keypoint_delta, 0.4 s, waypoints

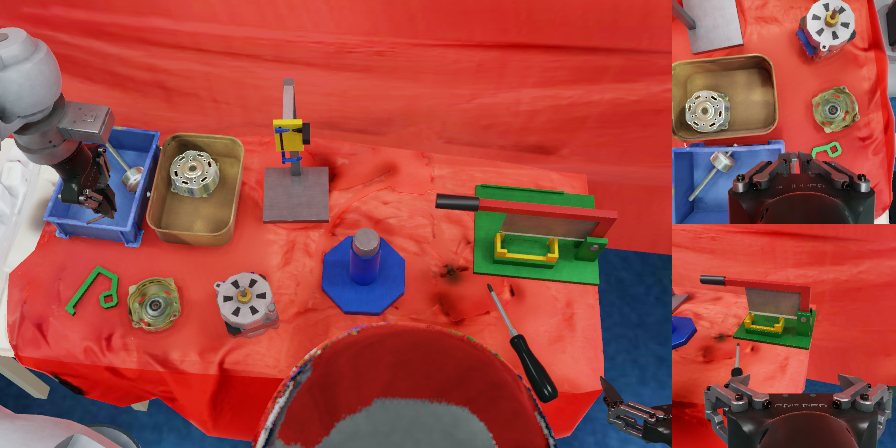R 401 967 285, -13 58 81, 99 3 14, 102. L -328 958 521, 13 99 -3, -17 0 -98, 11. Camera 1107, 0 89 46, 100 0 0

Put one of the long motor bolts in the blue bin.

L495458556431499525428499503
